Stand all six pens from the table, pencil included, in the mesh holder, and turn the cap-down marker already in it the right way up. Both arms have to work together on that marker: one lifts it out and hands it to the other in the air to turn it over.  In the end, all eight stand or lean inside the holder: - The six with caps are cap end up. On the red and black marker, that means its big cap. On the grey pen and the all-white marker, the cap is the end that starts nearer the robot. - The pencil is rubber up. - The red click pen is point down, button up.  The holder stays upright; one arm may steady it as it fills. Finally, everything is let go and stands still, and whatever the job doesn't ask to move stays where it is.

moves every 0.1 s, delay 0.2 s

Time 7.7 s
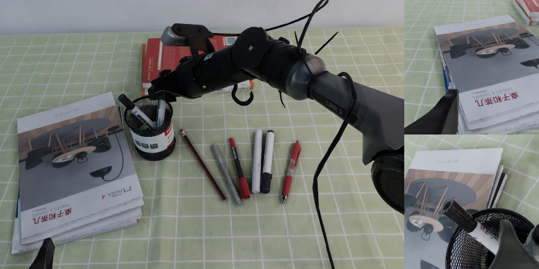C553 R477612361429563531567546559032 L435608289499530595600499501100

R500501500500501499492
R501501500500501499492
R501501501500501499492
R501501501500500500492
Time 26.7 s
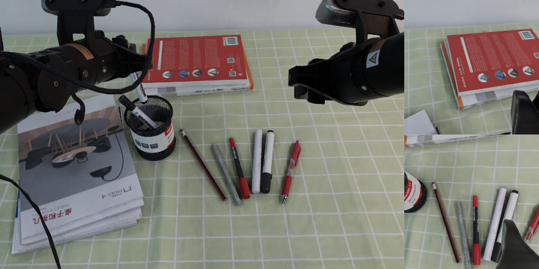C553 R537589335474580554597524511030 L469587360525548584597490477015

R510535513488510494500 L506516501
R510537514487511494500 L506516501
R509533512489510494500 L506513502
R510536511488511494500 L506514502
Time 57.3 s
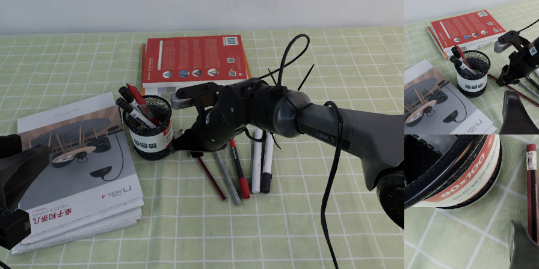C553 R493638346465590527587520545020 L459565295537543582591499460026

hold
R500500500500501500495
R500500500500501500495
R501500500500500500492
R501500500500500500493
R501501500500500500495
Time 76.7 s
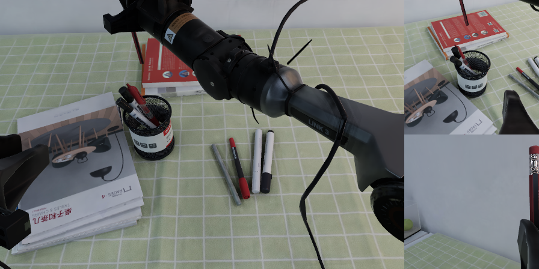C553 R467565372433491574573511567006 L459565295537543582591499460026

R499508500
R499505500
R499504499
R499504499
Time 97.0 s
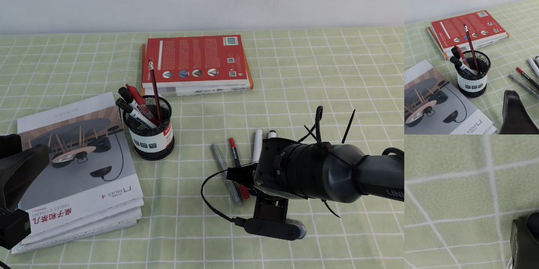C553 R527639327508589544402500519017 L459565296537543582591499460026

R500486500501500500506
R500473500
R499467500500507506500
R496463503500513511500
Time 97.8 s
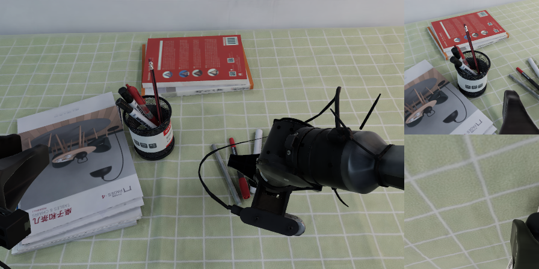C553 R526630326504592540407489534017 L459565296537543582591499460026

R482463513501520519500
R481463514501520520500
R480463515500519520500
R479462515500519520500
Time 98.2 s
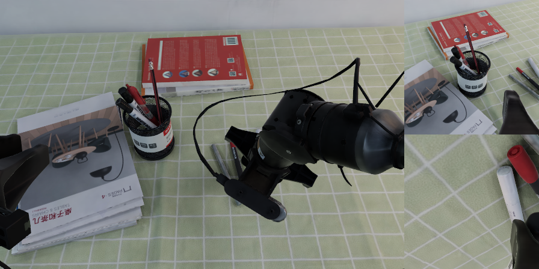C553 R521622328496592539420474554017 L459565296537543582591499460026

R478462516500519520500
R478462516500519520500
R478463516500519521500
R478465516499519521500
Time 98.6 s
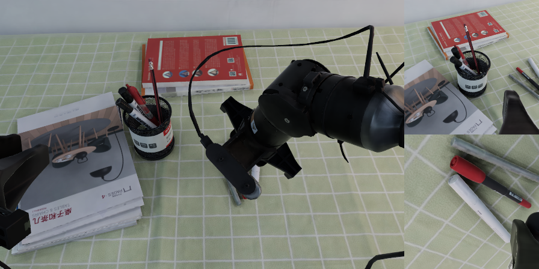C553 R515614331486591539439461569017 L459565296537543582591499460026

R478465516499519520500
R477465516499519520500
R478465516498519520500
R478464516498518521500
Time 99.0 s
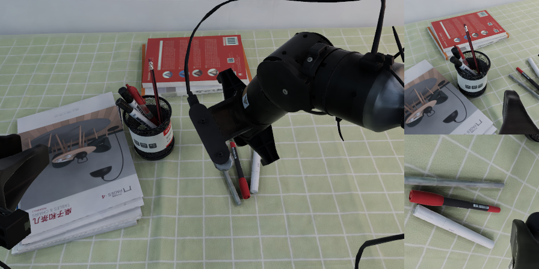C553 R509607335477588541460453579017 L459565296537543582591499460026

R479464515498518521500
R480463515498518521500
R480462516498518522500
R480461517498517522500
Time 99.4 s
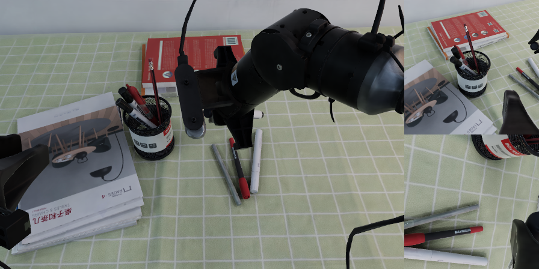C553 R502600338468585543487451586017 L459565296537543582591499460026

R480460517498517523500
R481459517498517523500
R482459517498517523500
R482458517498517523500
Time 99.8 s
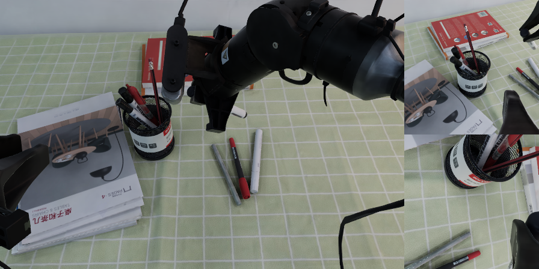C553 R495591342458579545516457589017 L459565296537543582591499460026

R483458517498517523500
R483457517498517523500
R483457516498516524500
R483456515498515524500
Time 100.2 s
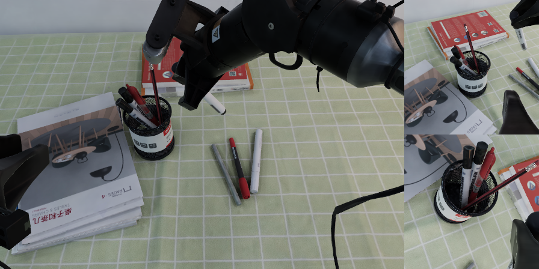C553 R490584346452572550541468585017 L459565296537543582591499460026

R482456514498515524500
R482455514498515524500
R482455514498514525500
R483455514499513525500
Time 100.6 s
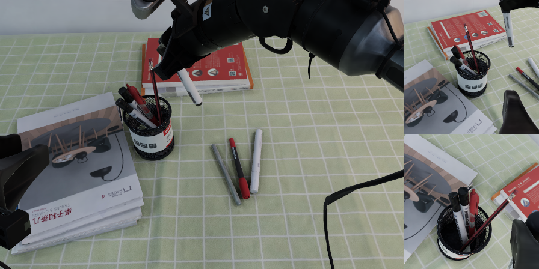C553 R485576350446563555562486577017 L459565296537543582591499460026

R484455515499513524500
R483454514499513524500
R488468511500509517500
R493481507502505509500
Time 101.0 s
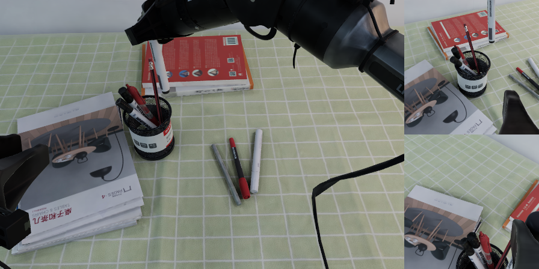C553 R479568355441554561574506567017 L459565296537543582591499460026

R497489505503502503500
R498488503504500502500
R499487502504500502500
R499486502504500502500
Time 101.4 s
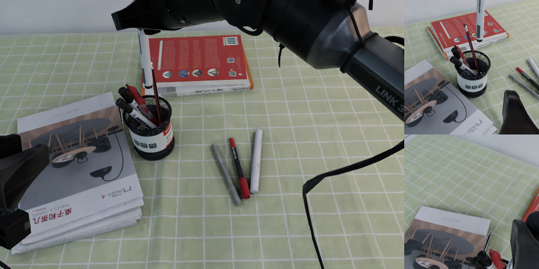C553 R477569356441552562577512563017 L459565296537543582591499460026

R499489502503500502500
R499491502503500501500
R499490502503500501500
R499488502504500502500
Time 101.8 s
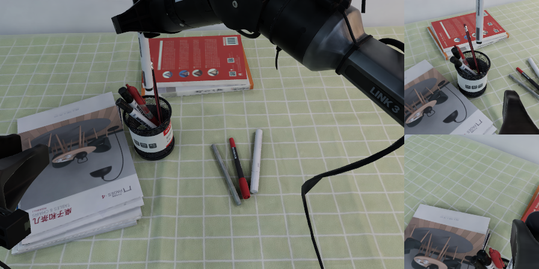C553 R477570357442553561577512563017 L459565296537543582591499460026

R500485501504500502500
R500483501504500502500
R500483501504500502500
R500483501504500502500
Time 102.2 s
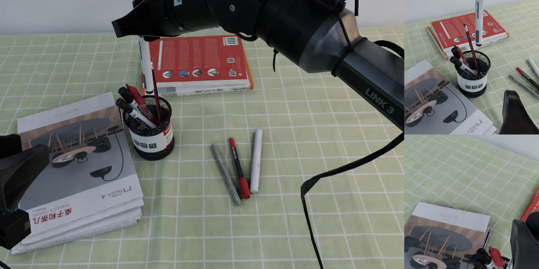C553 R476571357442554561577512563017 L459565296537543582591499460026

R500483501504500502500
R500482500505500502500
R501484500504500502500
R501487500503500502500
R501488500503500502500
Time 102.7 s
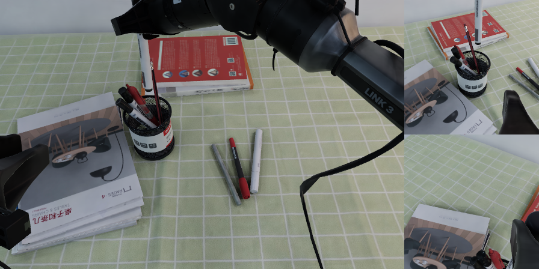C553 R476570357442553562577512563017 L459565296537543582591499460026

R501488500503500502500
R501488500503500502500
R501488500503500502500
R501489500
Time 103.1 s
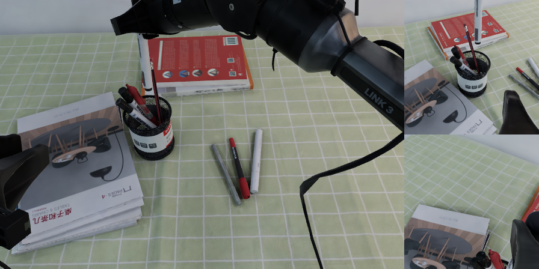C553 R476570357442553562577512563017 L459565296537543582591499460026

R501491500
R501494500
R501495500
R501495500
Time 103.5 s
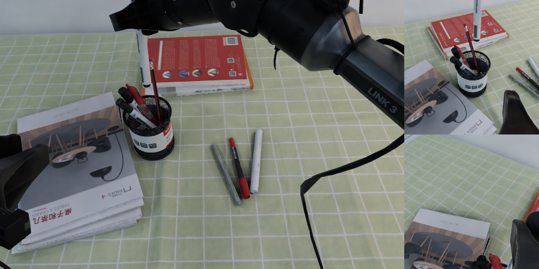C553 R476568357441551563577512563017 L459565296537543582591499460026

R501495500
R501495500
R501495500
R501496500
R501496500
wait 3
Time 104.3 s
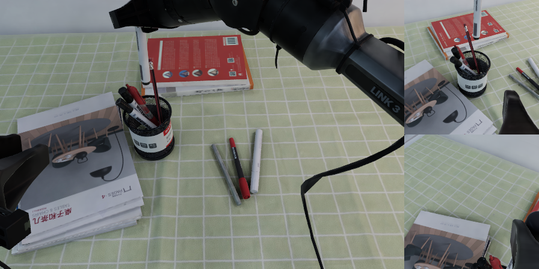C553 R476567357441550563577512563017 L459565296537543582591499460026

hold
R499510498500499499500
R498520496500499498500
R496527495500498498500
R495530495500497497500
R495530495500497498500
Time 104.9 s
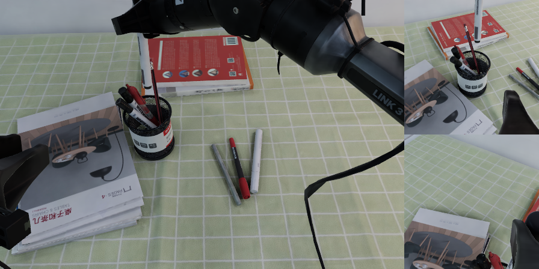C553 R476572356441551563577511563017 L459565296537543582591499460026

R496529494
R496529494
R496530495
R496529496
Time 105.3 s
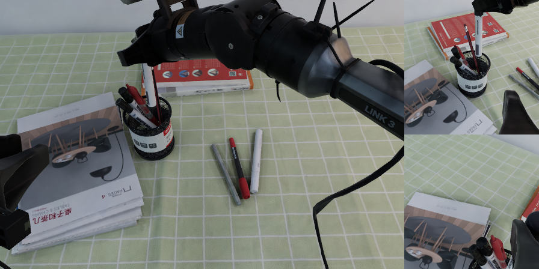C553 R476582355441553561576509565017 L459565296537543582591499460026

R497528496
R497527496
R497527496
R497526497
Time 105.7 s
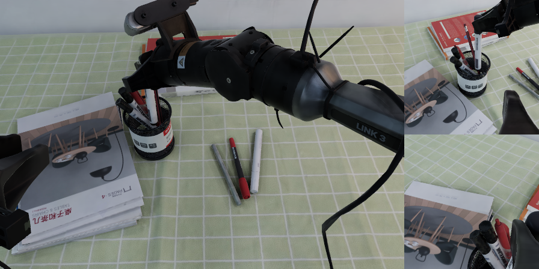C553 R475591354441552561575509565017 L459565296537543582591499460026

R497528497
R498529497
R498530497
R498529497
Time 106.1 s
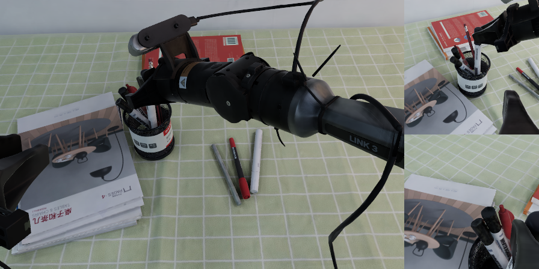C553 R475598353440551562575509565017 L459565296537543582591499460026

R497527497
R498520498
R498514499
R499509499
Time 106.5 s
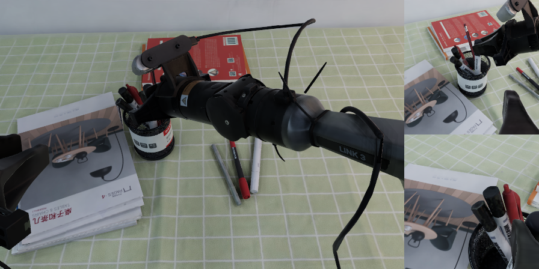C553 R475605352440551561575509566017 L459565296537543582591499460026

R499507499
R499508499499500499514
R499508499499500499512
R499507499499500499507
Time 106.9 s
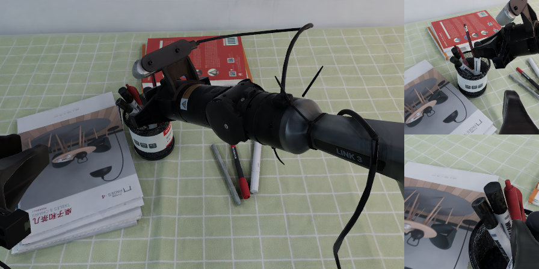C553 R474605352440551562575509566022 L459565296537543582591499460026

R499508499
R499508499
R499508499
R503497495
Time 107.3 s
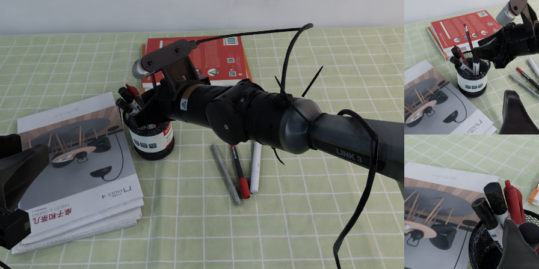C553 R474605352440551562575509566029 L459565296537543582591499460026

R507487491
R511479487
R513474485
R513482485
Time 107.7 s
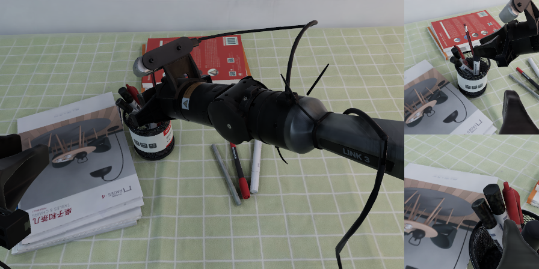C553 R476600350440550562575509566029 L459565296537543582591499460026

R513492486498500498500
R511499488497500498500
R509503490497500498500
R507503491498500498500
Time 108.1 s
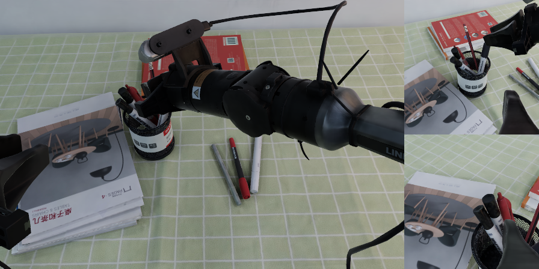C553 R480593346440550562575509566029 L459565296537543582591499460026

R507502492
R507502492
R507501492
R505502494
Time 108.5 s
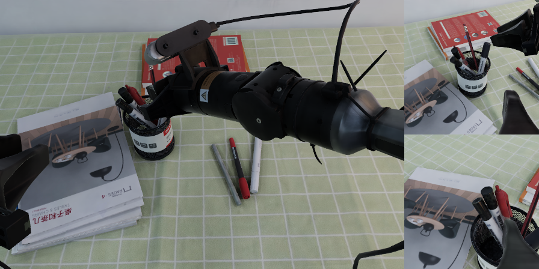C553 R482592344440551562575509565029 L459565296537543582591499460026

R503504496
R501505497
R501506498
R500505498
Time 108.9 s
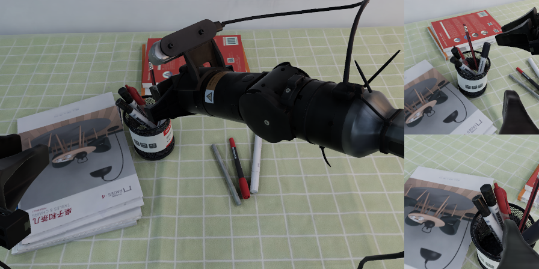C553 R483592343440551562575509565029 L459565296537543582591499460026

R500505498
R500504498
R500504498
R500504498
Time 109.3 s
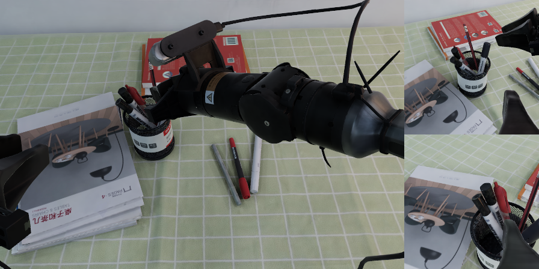C553 R483592343440551562575509565029 L459565296537543582591499460026

R500505498
R501505499
R500504499
R500504499
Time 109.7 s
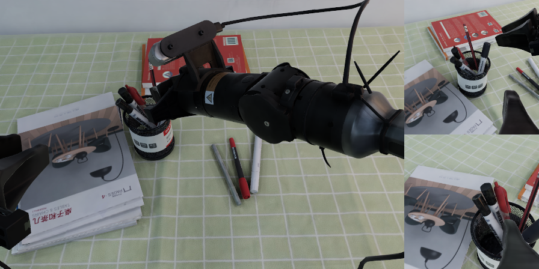C553 R483592343440551562575509565029 L459565296537543582591499460026

R501504499
R505509496501496492500
R510513493503492485500
R513517491505489479500
R514519490506488477500
R516521492506488477500
R516521492506487477500
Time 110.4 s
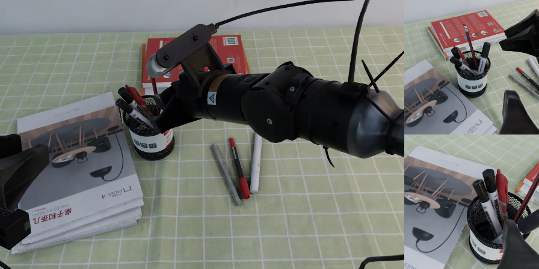C553 R485594340443557559568493573029 L459565296537543582591499460026

R517520493506486477500
R517519494506485477500
R518519494506485478495
R517519494506485478495
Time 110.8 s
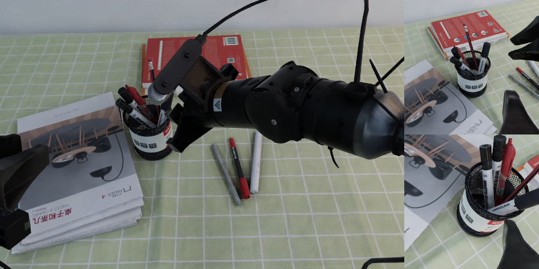C553 R489599338448565555551472581029 L459565296537543582591499460026

R517519494505485479494
R518519494505485478500
R519519494505484478500
R520519494505484478500
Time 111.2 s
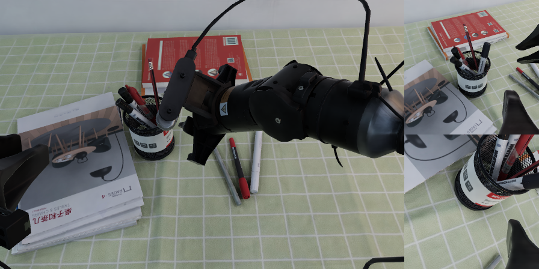C553 R493603336454572551528457586021 L459565296537543582591499460026

R521519494504483478500
R521519494504483478500
R522519494504483479500
R522519494504483479500
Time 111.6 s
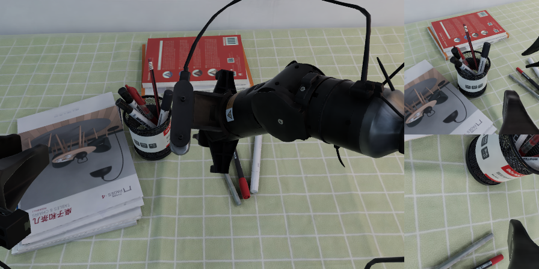C553 R498607334461578548501448585021 L459565296537543582591499460026

R523519494503483479500
R523518494503483479500
R524517494503483479500
R524517494502483478500
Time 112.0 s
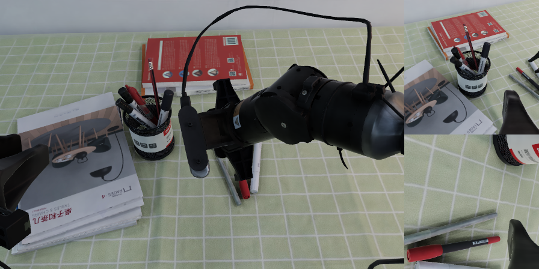C553 R503611332468583545474446580021 L459565296537543582591499460026

R525517494502482478500
R525518494502482478500
R524518494501482479500
R524517494501483479500
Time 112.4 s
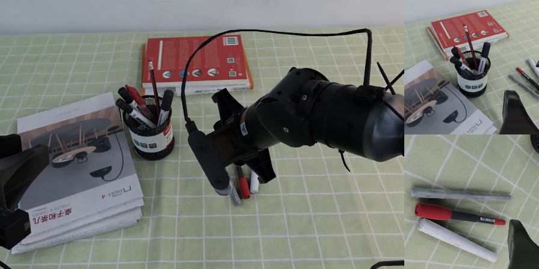C553 R508614331476587544450450571021 L459565296537543582591499460026

R523517494501482479500
R523518494501482478500
R522518493501482478500
R521518493500482478500
